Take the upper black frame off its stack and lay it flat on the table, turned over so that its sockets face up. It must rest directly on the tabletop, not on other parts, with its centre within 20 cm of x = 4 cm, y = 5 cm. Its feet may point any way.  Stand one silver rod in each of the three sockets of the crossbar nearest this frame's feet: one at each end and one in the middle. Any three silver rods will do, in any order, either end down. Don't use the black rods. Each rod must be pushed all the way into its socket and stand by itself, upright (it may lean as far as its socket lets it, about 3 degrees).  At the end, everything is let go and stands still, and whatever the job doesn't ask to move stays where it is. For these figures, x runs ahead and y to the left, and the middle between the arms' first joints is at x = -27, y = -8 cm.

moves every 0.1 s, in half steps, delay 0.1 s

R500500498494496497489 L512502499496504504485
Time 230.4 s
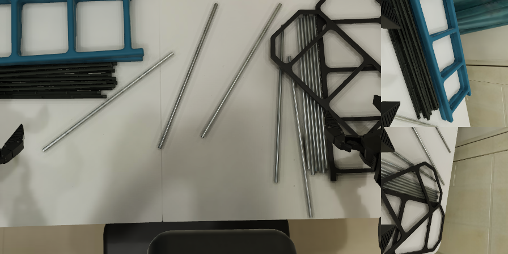C580 R589761311474558577595501531108e592709176 L396765303530557577594497465108e421717184

R500502498489494493489 L522502499489510509485
R502496500482490486479 L541502497482518516472
R502496500476486483483e573488549 L553504496476522519478
R502492500470480480478e592484575 L571508494469528523470
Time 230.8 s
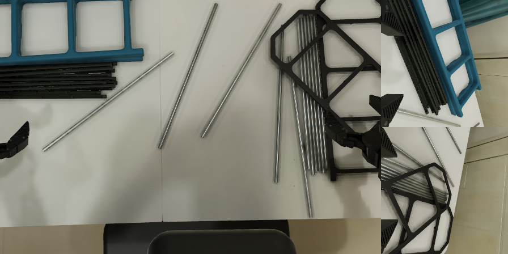C580 R590762309475570567593499537089e600708183 L402767302531569566590501456083e416715185

R502496496465478476484 L581510495467532526479
R504496500463476473479 L587514496467536526471
R502498500461474475485 L589516496465536526480
R508504499463476475479 L581518497467532526471
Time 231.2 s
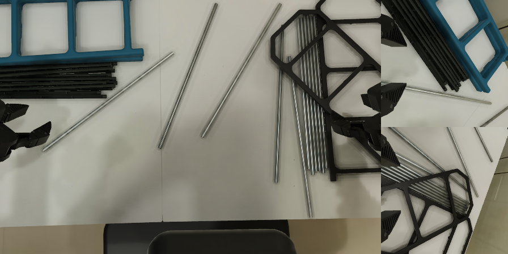C580 R591763307479587544587496550070e615704199 L415770301528586542579503439056e405710192

R513508495463476475485 L575520499471530523480
R513518489466476478479 L561522497478524518477
R519522492470478480485 L546520499482520516485
R518538482477484487485 L532518498487514511491
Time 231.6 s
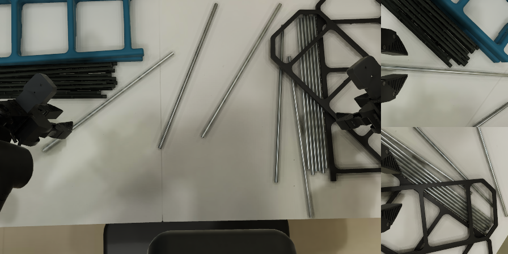C580 R593767304489598514575499566044e626693222 L429775300519596518566501424026e396706210

R522544482487488494491 L522512501491510507500
R516540480494494499495 L508508501493504505500
R516530484500498500500
R507516491e509488489
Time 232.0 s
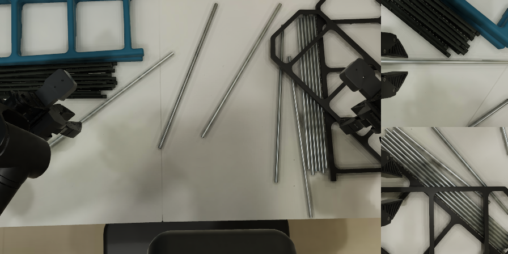C580 R596774301490599509572501570036e628689226 L432776300517598513562500422023e396705217

R507506495e508488499
R506500501
hold
hold
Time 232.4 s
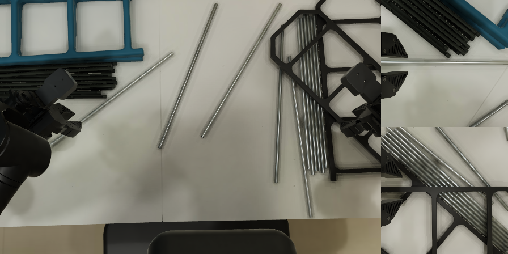C580 R597775300490599509572501570036e629688225 L432776300517598513562500422023e397705218

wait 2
R502516500 L512508514
R502532500 L523518527
R500546498 L525542523
R498552496 L516562514502500498500
R498546496 L510562503
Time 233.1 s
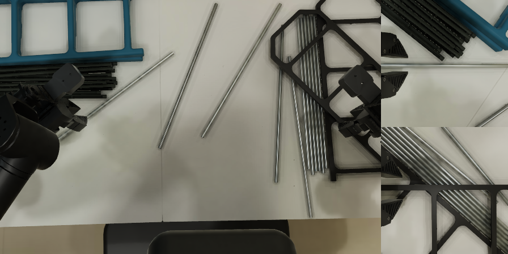C580 R597783301490599510572501570036e628690225 L435784305516598514562501422023e400708221

R498538496 L504554496
R498524498 L502534498
R498514500 L502520496
R498508502 L504510500
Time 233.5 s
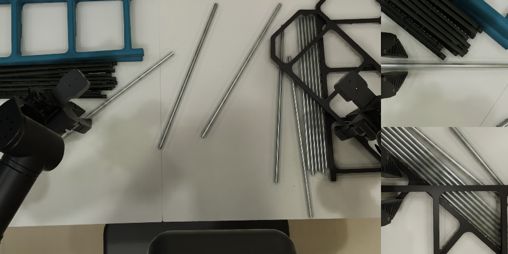C580 R597788300490599509572501570036e626692224 L435791304516598514562500422023e403711220

R498506502 L504510500
R498504500502500498464 L504506500500500498477
R498504502502500498464 L504506498500500498477
R496502498500500500474e504494504 L502502496500500500484
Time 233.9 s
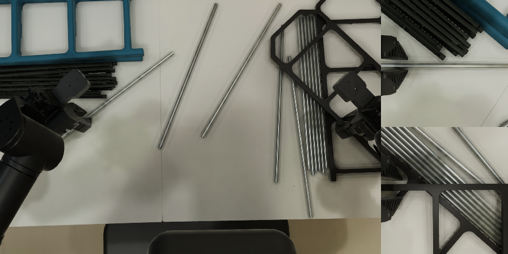C580 R597789301491599510572500570011e626693225 L435791305517598514562500422008e403711220

R498500500500502500490e503492506 L502504496500500500493
R500500500498500500490 L502502496500500500493
R502500500500500500489 L502502498500500500493
R500488498 L509486491500502500493
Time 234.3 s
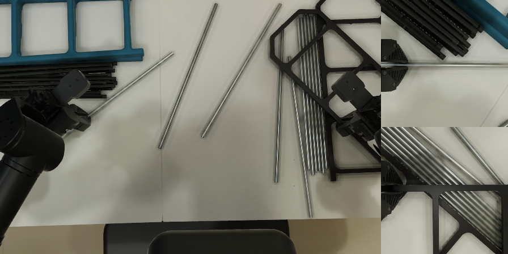C580 R597789301491599510572500570012e626692225 L435792304517598514562500422008e403711220

R498476498 L516472484500504500493
R492456503498500504490 L540464464500514498493
R488446503497502506490 L559466447500520498493
R477432507495502509490 L581472425500528500493
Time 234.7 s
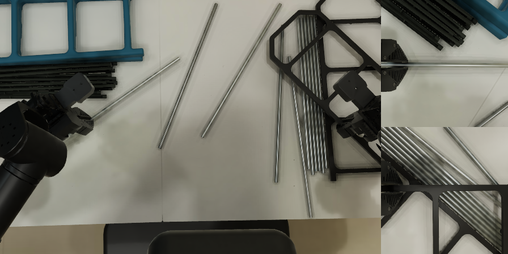C580 R596784299489599508572503569012e627691225 L439786300517598513558500419008e401710218

R463424504492502513490 L595478413500532500493
R453420507492504517490 L604486402498534498493
R447422506489506521490 L604492400498534498493
R441428505489506523490 L604498402498534498493
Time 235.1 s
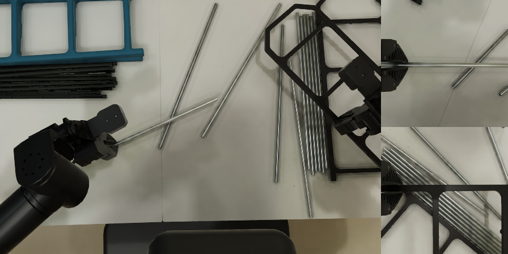C580 R587769298477597499573518566012e628687230 L459782281519598509537501407008e400709215

R435430504489506525490 L604502402498534498493
R433432504487506527490e510456548 L595506413498532498493
R444434510485508524490 L590510418498530498493
R441438509485508526490 L574514432500524498493e533526492
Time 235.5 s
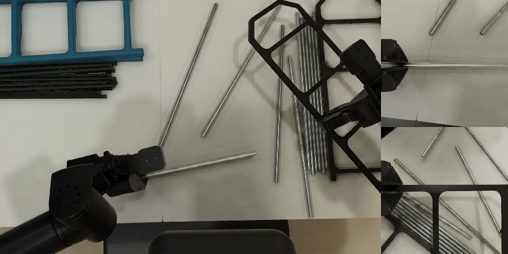C580 R574757297461592492571536561012e628684236 L475784266520598504519500402008e402710214

R435442504483506526490 L568516438498520498493e534526484
R437446505483506526490 L550526448498516498493
R435448504483508528490 L541528457498514500493
R433452502483508528490 L523522477498506500493
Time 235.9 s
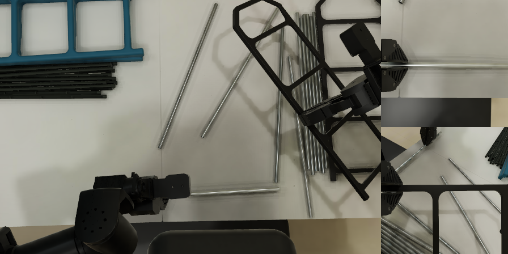C580 R559745297441579482563559550012e627680244 L486788254521598502505501400008e407714213

R433456502483506528490 L516514488
R433458502483506528490 L506510499
R433458502483506528490 L506508497
R433462502483508528490e487498521 L506504499500502500519
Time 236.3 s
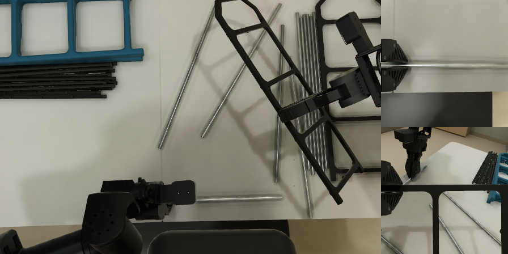C580 R547738296427565477553574540012e624681248 L488791253521598501504500400008e409716212

R433464502481508528490e490496519 L504502498500502500519e508506485
R437470503481506526490 L506500499500502498516e508506483
R435470504483506528490 L505502495498500498507
R429470504482508530490 L502482500500498498500
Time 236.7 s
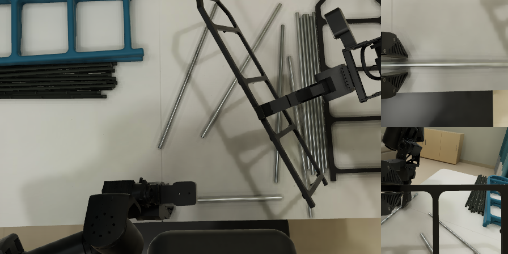C580 R532730297414543473536589526012e620683252 L488791253521598501503500400025e409716210

R429474502480508530490e484510512 L502462504500498496500
R427478501481506528490e482508516 L496436518504498484500
R429480502481506526490 L486422531507496475500
R421480503481506528490 L474422551511492461505
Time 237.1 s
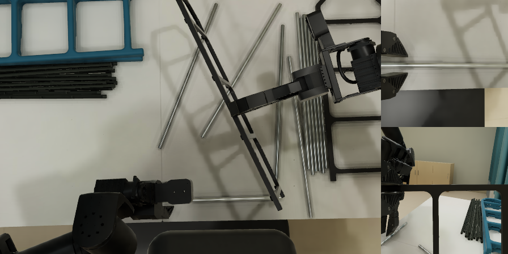C580 R517725297406521474518598513012e615688254 L488781255531595502504501400026e404712206

R415484500481506528490 L469428561512490451505
R420488499483506522490 L453442573514486449506
R428490500488504519490 L451452575514486447500
R448494500493502511490e479510510 L443472574512484451500
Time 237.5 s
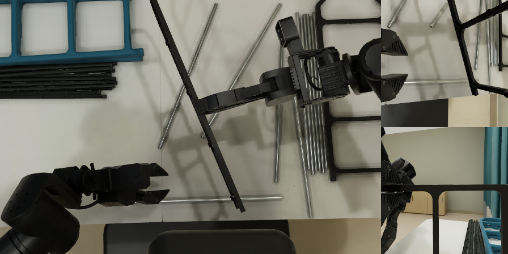C580 R503722297403504476503600502012e608694256 L486768265561579510509505401031e396703195

R462496500495502505490e489500509 L451480571510486451500
R484498502 L458484570510486451500
R496496502 L462486570510486451500
R500494504 L467488571510486449505
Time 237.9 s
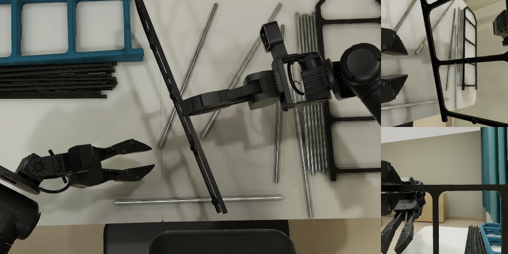C580 R497722297403499477499600499012e606696257 L478761280586546522521506402032e401707193

R500494504 L471488573512488449505
R500496504 L481492572512488449505
R500496502 L487492575510488449500
L498494570507490455500
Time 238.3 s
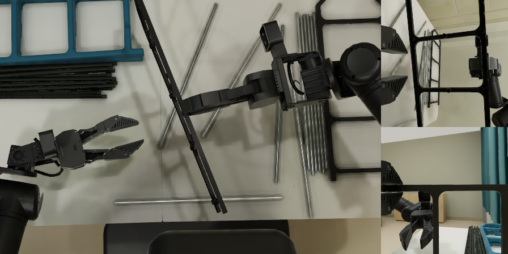C580 R497722297403499476499600499012e606695257 L474758294595509531530504405038e415718204

L504492569509490459500
L519492559508492469500
L532494552505494476500
L528492534504496486500
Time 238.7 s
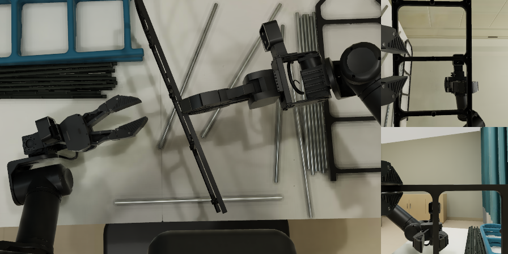C580 R497722297403499477499600499012e606695257 L477756305593485535535500406038e429724220

L526494521501498494500
Re505490505 L511500507
Re505490505 L506500501
L502502496
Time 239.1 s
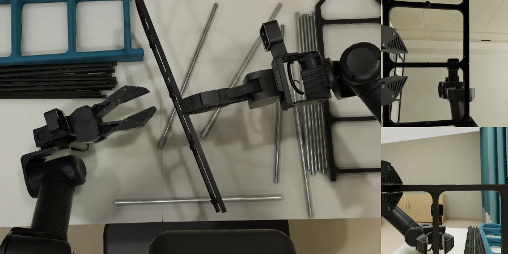C580 R497722297403499477499600499012e606695257 L480755309592482536536500407038e433724226

L501502494
L500502496
L500502496
L500502496
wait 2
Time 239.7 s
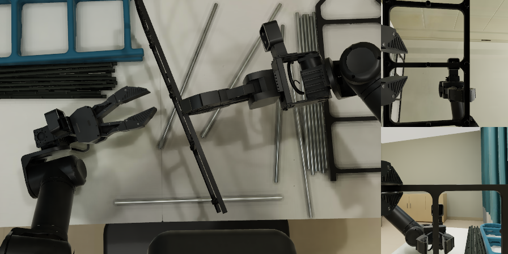C580 R497722297403499477499600499012e606694257 L480755308592482536536500407038e434724226

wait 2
L521502507500498498500
L541504515498498496500
L552498520498500496494
L550492524500500498494
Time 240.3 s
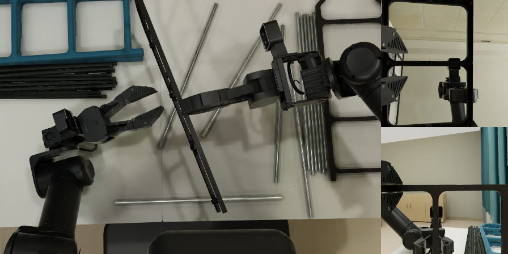C580 R497722297403499477499600499012e606694257 L486756310591481536537499407038e436724227

L536492518500500500493
L523494511e495496509
L511496505500500500468e487496509
L510500499502502502469
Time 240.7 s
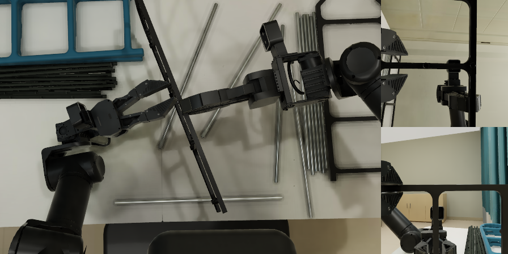C580 R497722297403499477499600499012e606694257 L492754313591480537538498407027e439724229

L506502501500502500478
L502502500500502500490
L500502500500500500490
L500500500500500500490
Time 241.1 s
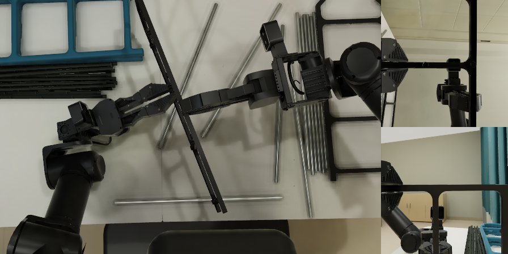C580 R497722297403499477499600499012e606694257 L493754313591480537537499407011e438724230

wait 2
R500500500500500500524
R502500500500500500524
R502500500500500500521
R502502500500500498509
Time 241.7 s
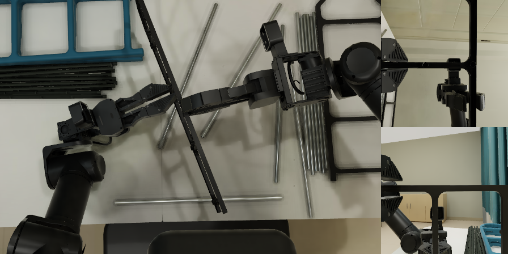C580 R497722297403499477499600499029e607694257 L493754313591480536537499407011e438724230

R520502504
R537500508
R556516521499504488500 Le485496504
R563528530499508476500 Le483496504
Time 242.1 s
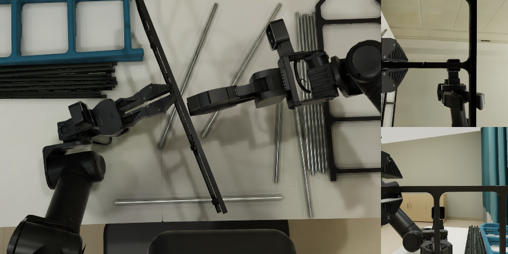C580 R503723298403502477502600499034e609692257 L492754313590479537538498407011e437724230

R545544529498512462500 L487506494
R519556526498514449500 L468502498498498500490
R498560518496514445500 L442506497492490503490e450498464
R492560515496514445500 L429510490489490509490
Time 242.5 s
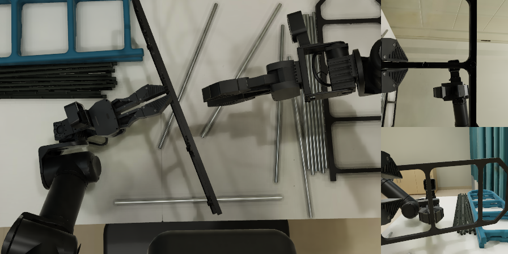C580 R508732305405529486530595496034e614688257 L489754313591481537538498407011e433723229

R484562512496514447500 L416516474480488514490
R480560512496514447500 L409518471474484515490
R475558509496514447500 L402522456470482517490
R467556506496514447500 L403522454468480518490
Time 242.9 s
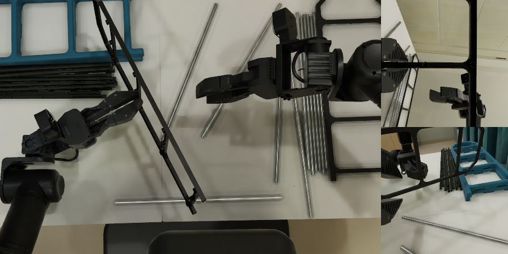C580 R506747310427568496568572487034e612686259 L468759309586500551550488415011e413717211

R465558506496514447495 L409522451465478520490
R463558508496514447495 L415520452463478520490e415418417
R461560509496514447495 L423520449463480520490e428412431
R459562509496512447500e380532540 L423518453464478518490
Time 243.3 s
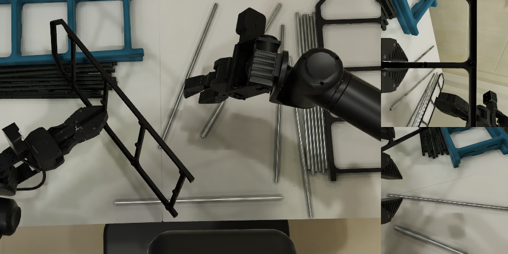C580 R502758312454589500587544477031e600690265 L450763302576524560564479426011e396704197

R463562508498512451500e377522534 L429518453464478518490
R463558506497512457500 L435522450463478520490
R475554507496510463495 L439522451463478520490
R477546507498508470495 L441522451462478518490
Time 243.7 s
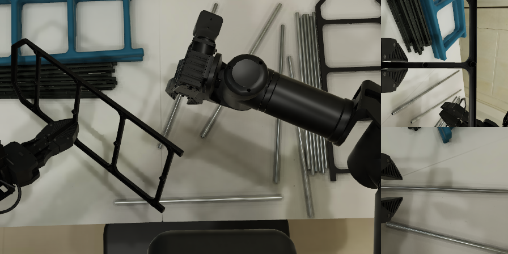C580 R495771314489599501594511467028e576693273 L432767294557553563581475447011e383682189

R487538505498506480500 L443524451462478518490
R490532501500504486500e456482513 L445522453461478520490
R502520502501502492500e480478514 L447522455461476520490
R504504504 L450518460464476518490
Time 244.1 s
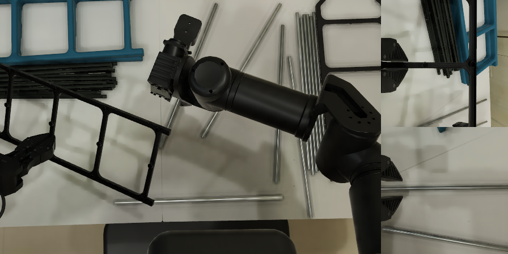C580 R493777315499600500593501464025e565692274 L419770287540573555591478464011e379670187

R504500502 L456522461464476518490
L458524463466476518490
L466526466466478516490
Re503480512 L469530470466480516490
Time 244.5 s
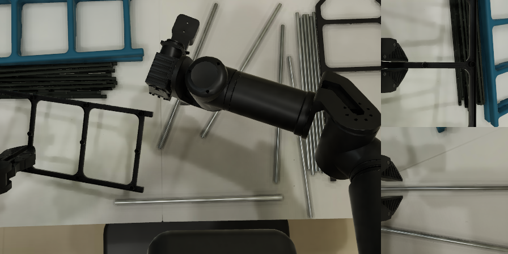C580 R493777315500600501594500465025e564690276 L405775280516591538599488488011e378666189

Re502478514 L475530477472484515490
R505498505 L479534477475486511490e490502549
L487542474477486507490
L490544479481488508490
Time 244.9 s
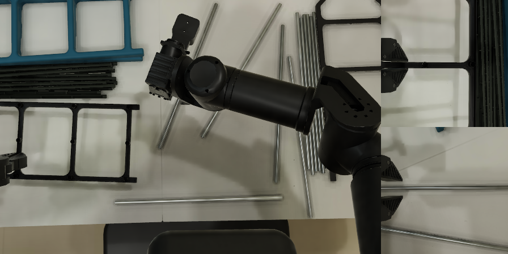C580 R493777315500600501594500465025e564688277 L399779278503597524600497500011e376666197

L498542480485492504490
Re499480512 L502538480490496501490
Re499482510 L504526480492498499490
R504498504 L506518481494498499490
